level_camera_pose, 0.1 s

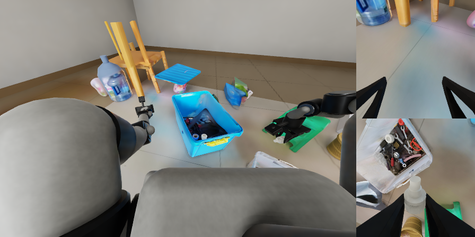R 505 422 270, 14 97 -20, -21 23 95, 32. L -283 545 657, -24 47 85, 96 0 27, 89. Base. Camera 751, -1 71 70, 100 1 0
R626606318514597480479523595032 L429636414476547585596500527089 B500500500

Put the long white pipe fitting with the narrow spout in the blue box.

R623605320513597479481523596000
